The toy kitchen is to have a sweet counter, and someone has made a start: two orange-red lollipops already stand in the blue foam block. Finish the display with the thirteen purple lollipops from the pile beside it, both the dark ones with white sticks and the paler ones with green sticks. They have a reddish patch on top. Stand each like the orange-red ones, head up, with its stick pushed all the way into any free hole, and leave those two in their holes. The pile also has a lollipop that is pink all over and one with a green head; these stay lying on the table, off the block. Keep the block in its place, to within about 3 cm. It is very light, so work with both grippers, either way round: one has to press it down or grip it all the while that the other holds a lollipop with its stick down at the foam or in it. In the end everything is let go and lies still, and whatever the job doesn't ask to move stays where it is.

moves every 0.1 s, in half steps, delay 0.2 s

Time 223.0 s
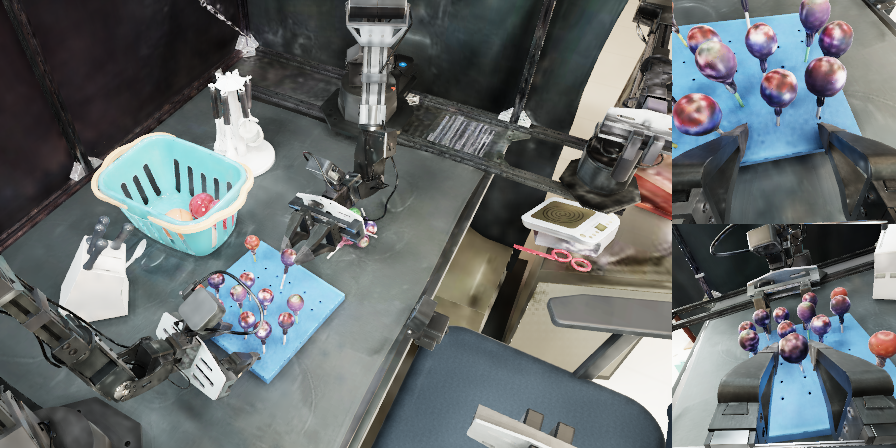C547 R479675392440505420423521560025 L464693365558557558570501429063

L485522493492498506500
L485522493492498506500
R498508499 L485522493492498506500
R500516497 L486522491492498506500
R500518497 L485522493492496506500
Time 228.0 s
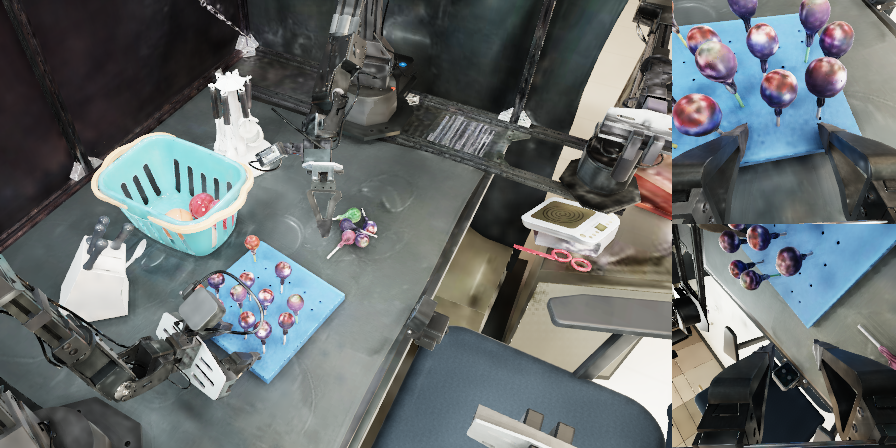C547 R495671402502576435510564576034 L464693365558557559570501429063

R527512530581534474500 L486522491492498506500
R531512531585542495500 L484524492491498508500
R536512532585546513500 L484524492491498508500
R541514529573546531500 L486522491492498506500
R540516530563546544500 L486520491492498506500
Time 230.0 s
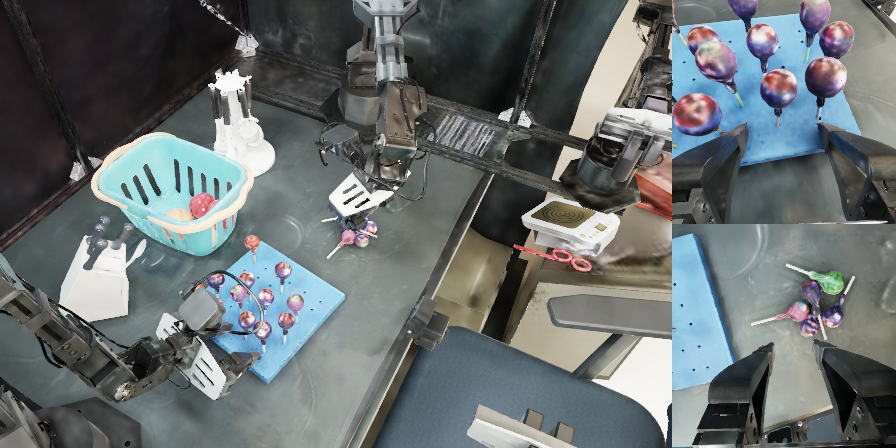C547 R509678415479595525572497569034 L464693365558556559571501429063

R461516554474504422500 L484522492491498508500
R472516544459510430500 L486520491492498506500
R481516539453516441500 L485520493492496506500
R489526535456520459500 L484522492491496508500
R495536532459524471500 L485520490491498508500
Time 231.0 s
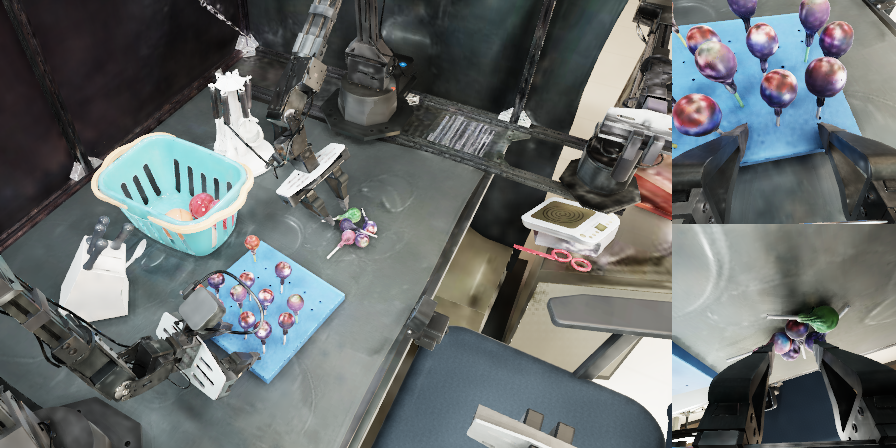C547 R502690428541590483567483572034 L464693365558557558570501429063

R505508507 L485520493492498506500
R508508506 L484522492492496506500
R506510508 L485520493492496506500
R503508505 L484520492491498508500
R500504503 L484522492492498506500
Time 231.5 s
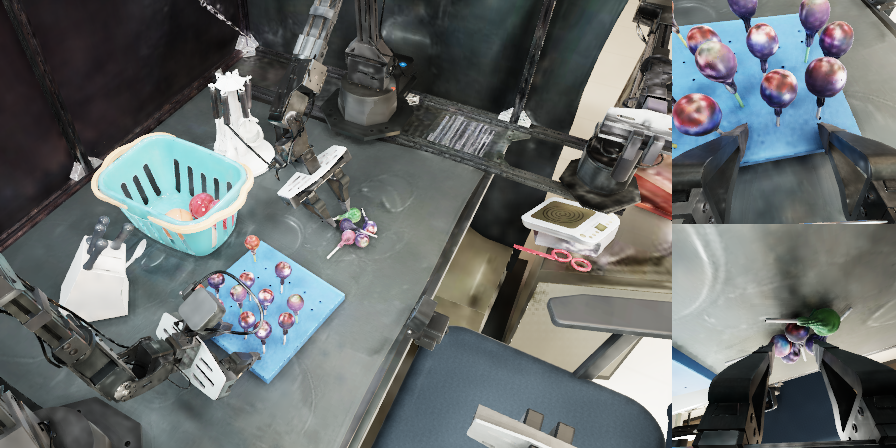C547 R502691429541590483567483572034 L464693365558557559571501429063

L484524492492496506500
L485522493492496506500
L484524492492496506500
L485524493492496506500
L484524492491498508500
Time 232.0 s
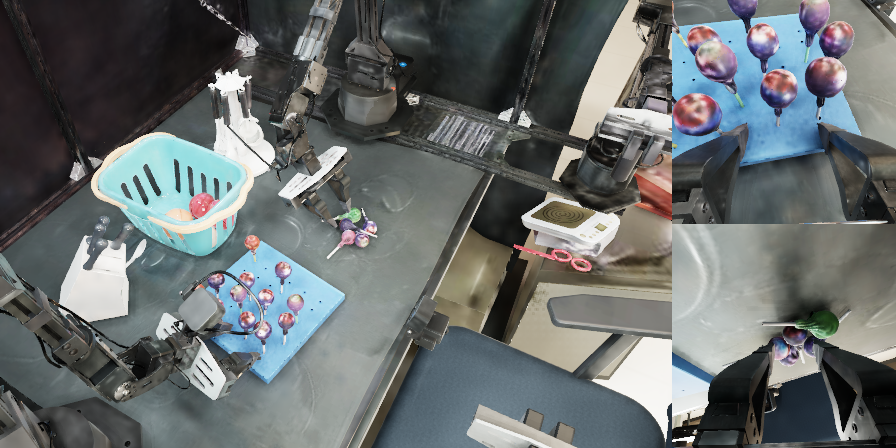C547 R502691429541589483567483572034 L464693365558557559570501429063

L485522493491496508500
L485522493491496508500
L485520493491498508500
L484518492492498506500
L484520492492498506500
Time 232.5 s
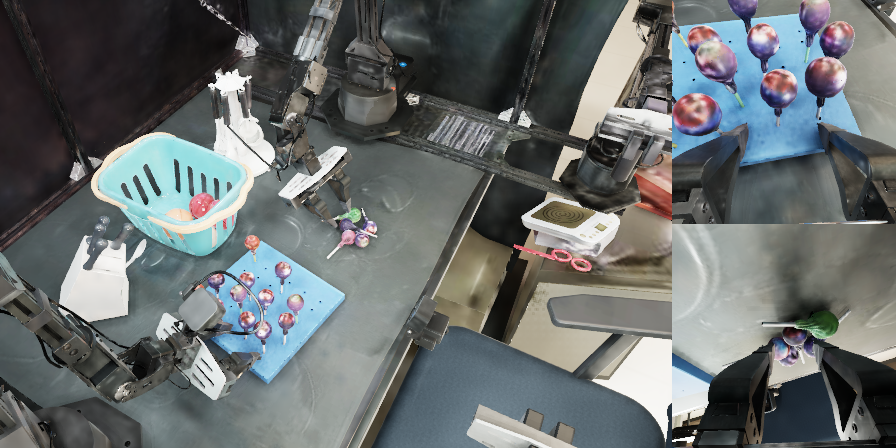C547 R502691429541589483567482572034 L464693365558557559571501429063

L484522492492496506500
L485522493492496506500
R503506497 L484524492492496506500
R504512495 L484526492492498506500
R504512493 L485524493492498506500
R502510491 L484522492491496508500
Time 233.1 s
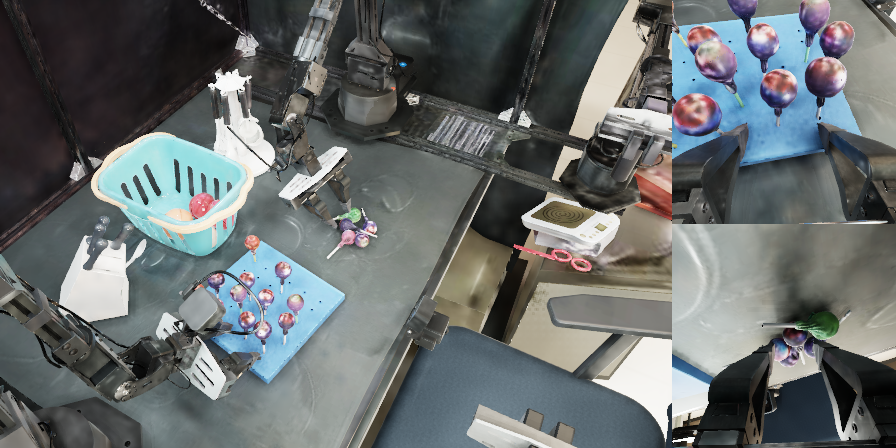C547 R502692429541589483568482571034 L464693365558556559570501429063

R500506490 L485520493491496508500
R497504487 L484522492491496508500
R497504487 L484522492492496506500
R500504487 L484522492492498506500
R505504488 L485522493492498506500
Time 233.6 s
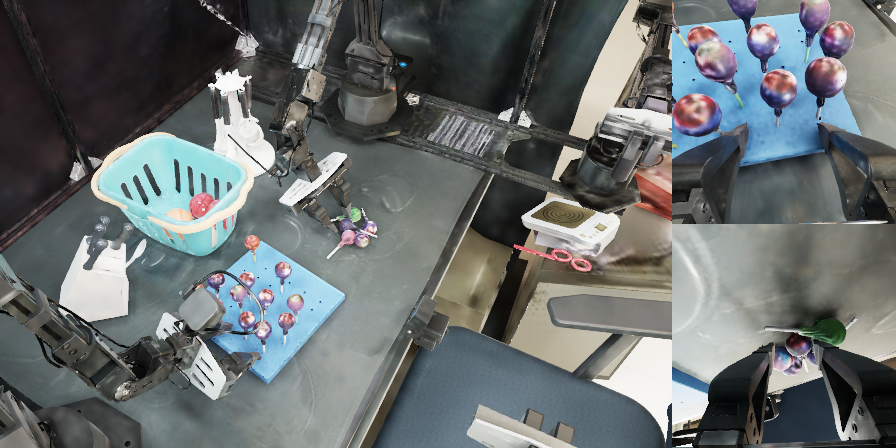C547 R503695429542589484568481571034 L464693365558557559571501429063

R509504486 L484524492492498506500
R507502488 L485522493492496506500
R505500491 L484522492492496506500
R502498494 L486520491492498506500
R502496494 L485524493491496508500
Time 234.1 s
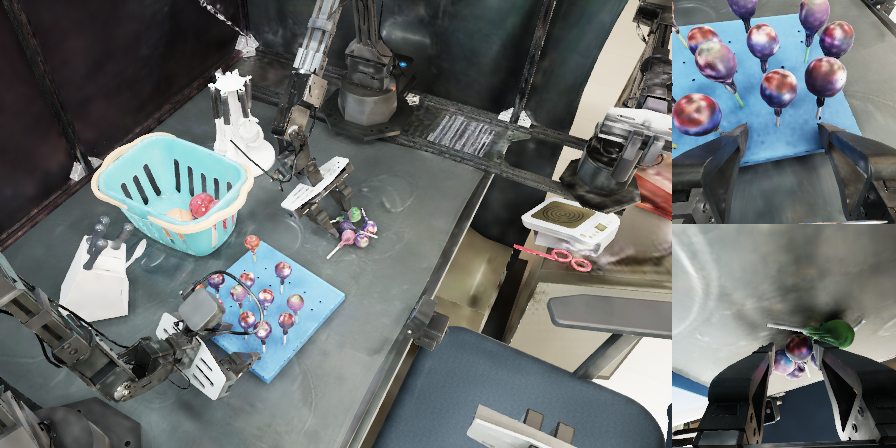C547 R503696428542589483568482571034 L464693365558557559570501429063

R502496494 L484524492491496508500
R502496494 L484524492492496506500
R503496497 L484524492491498508500
R498498496 L484524492491498508500
R498496496 L485522493491498508500
R498498496 L486520491492498506500
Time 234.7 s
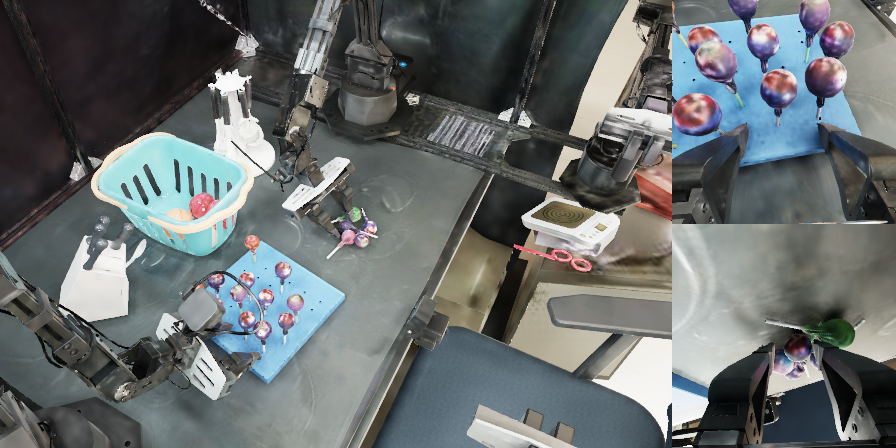C547 R504696427542589483567482572034 L464693365558556559570501429063

L485520490491496508500
L484520492492496506500
L484522492492496506500
L485524493492498506500
L485524493492498506500
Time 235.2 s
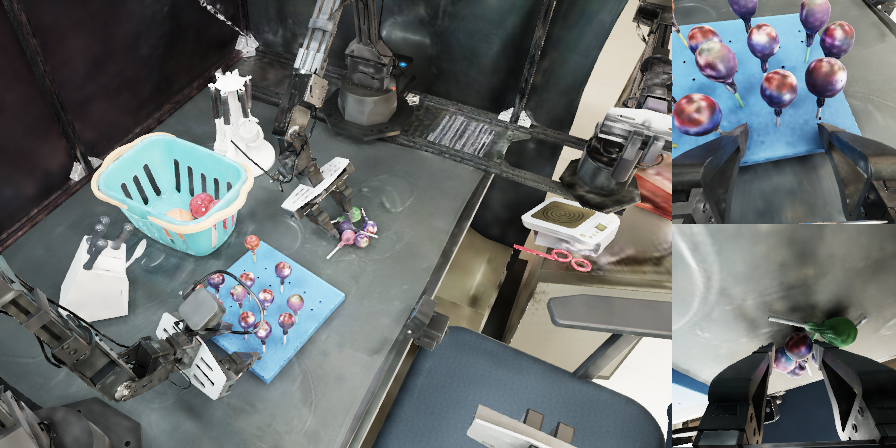C547 R504696427542589483567482572034 L464693365558557559571501429063

L484524492492498506500
L486522491492498506500
L485522490491496508500
L484522492491496508500
R499500502500500500466 L484522494491496508500
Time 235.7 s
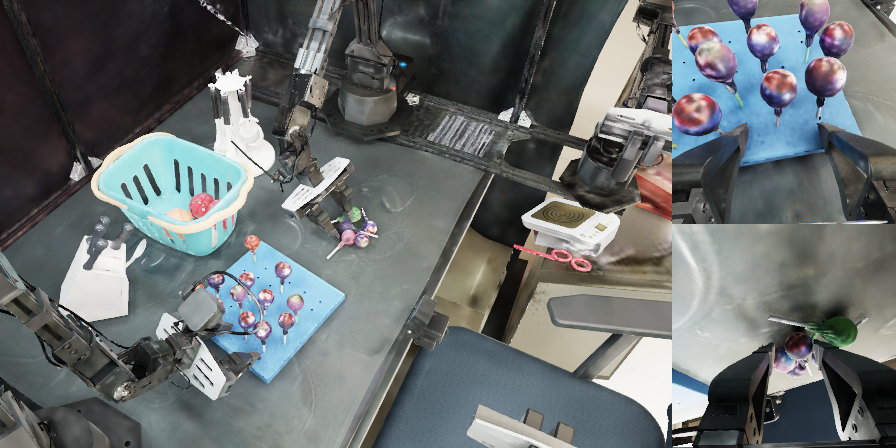C547 R504696427542589483567482572034 L464693365558556559570501429063

R499500502500500500466 L484522492492498506500
R500500500500500500478 L486522491492498506500
R499500502500500500478 L485522490492498506500
R499500502500500500478 L484522492492498506500
R495464503497500503490 L484522492491498508500
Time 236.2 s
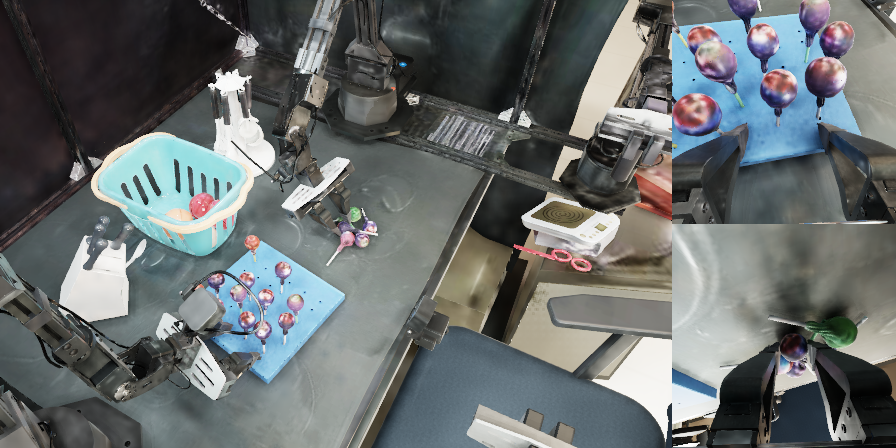C547 R504696427542589483567482572023 L464693365558557559571501429063

R486424504495498506490 L485522493492496506500
R486390499476478529490 L484522492492496506500
R484376492458458551490 L485522493492496506500
R498388477443442560490 L484522492492496506500
R513412472439436559490 L484524492491496508500
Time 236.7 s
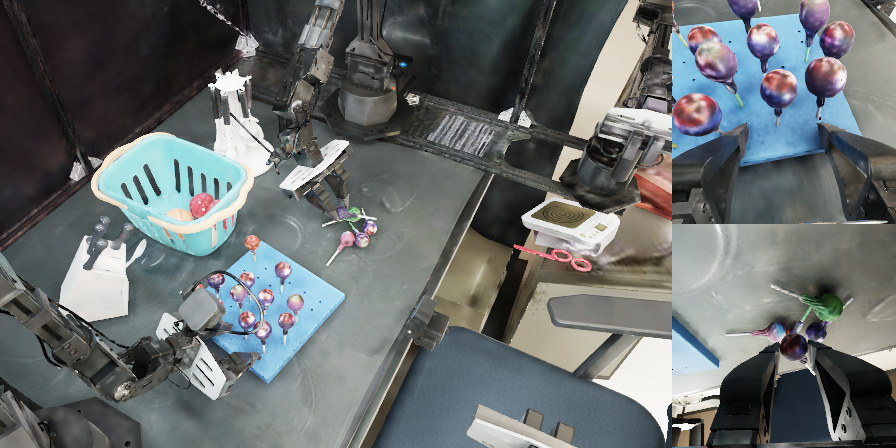C547 R501680426530592475560502580023 L464693365558557559570501429063

R523448459440436560490 L484524492491498508500
R529472452444438562490 L484524492491498508500
R531494443446440569490 L485524490491498508500
R528504440447446573490 L484520492492496506500
R514506436446452578490 L484520492492496506500
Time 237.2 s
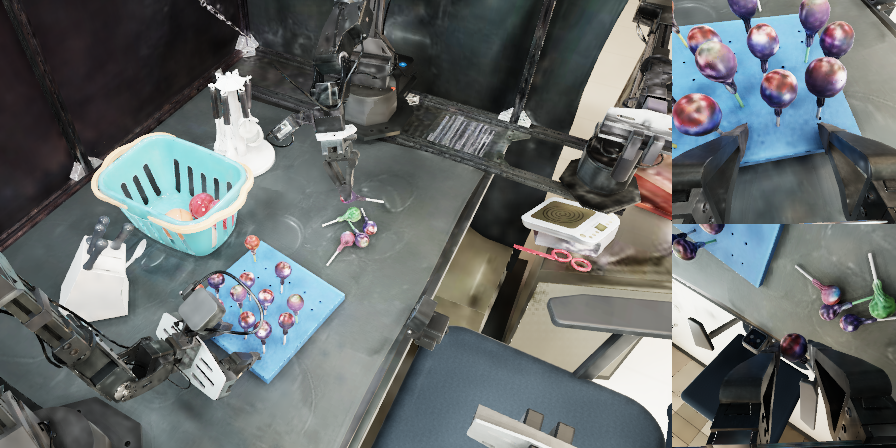C547 R506667416507582443500557582023 L464693365558557559571501429063

R502506432445456579490 L484520492491498508500
R478510433445464582490 L484520492491498508500
R460514439447472583490 L484522492492498506500
R443514440448482579490 L485524493492496506500
R436518442449488575490 L486526491492496506500
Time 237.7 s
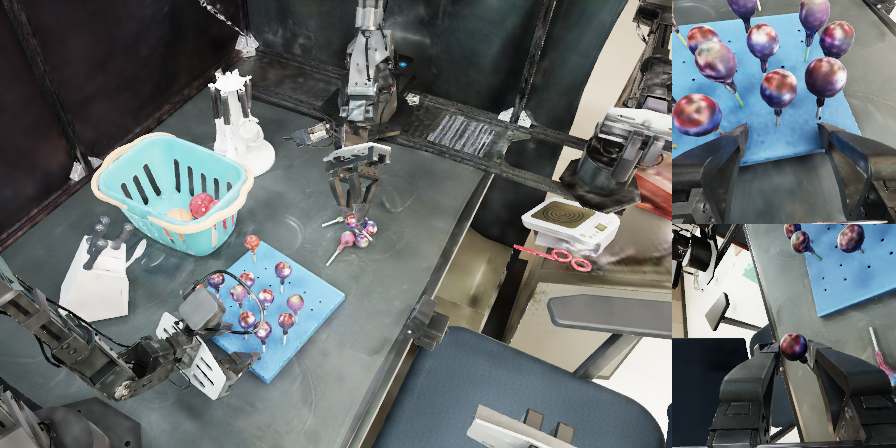C547 R504666401488548413438565544023 L464693365558557558570501429063

R434528438454492566490 L485526490492496506500
R438536434459496557490 L484522492492496506500
R456536438472496537490 L484520492491498508500
R470534445482498522490 L485520493491498508500
R483520468492500509490 L486520491491498508500
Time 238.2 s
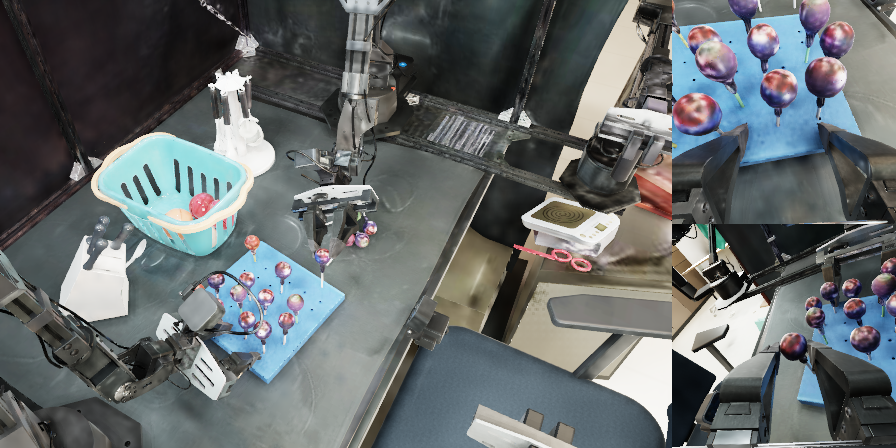C547 R493673386481511402410539522023 L464693365558556559571501429063

R493510486 L485522493492498506500
R494498498 L484524492492498506500
R496498499 L484524492492498506500
L485522493492496506500
R496500499 L484522492492496506500
